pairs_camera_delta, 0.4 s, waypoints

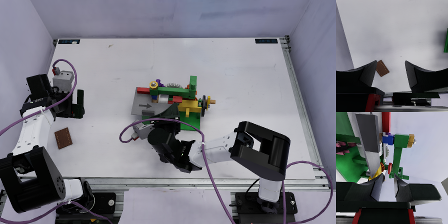R 19 -11 915, -10 -76 64, -4 -64 -77, 31. L -359 -11 967, 8 -17 98, 99 11 -6, 81. Camera 955, -2 -48 -88

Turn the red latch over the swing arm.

R: position x=+0 y=+0 z=+0 grip=-1 | L: position x=-52 y=+89 z=+12 rotation rx=+4.9 ry=-13.7 rz=-24.3 grip=+1
